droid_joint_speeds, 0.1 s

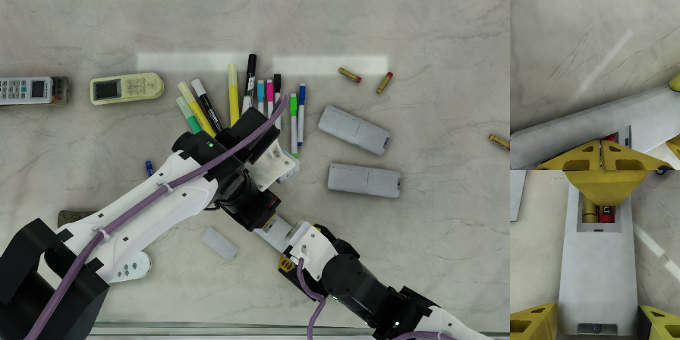R joints 55 83 13 29 3 4, 186 -59 14, 47 58 -67, 77 -64 0, 44. L joints -42 116 78 -47 24 0, 240 -1 30, -23 -36 -91, -63 -66 42, 0. Camera 151 -1 847, 20 1 -98, 0 -100 -1

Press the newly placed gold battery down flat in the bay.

[0.00, 0.00, 0.00, 0.00, 0.00, 0.00, 0.64, -0.01, 0.07, 0.16, -0.27, 0.01, -0.06, 1.00]
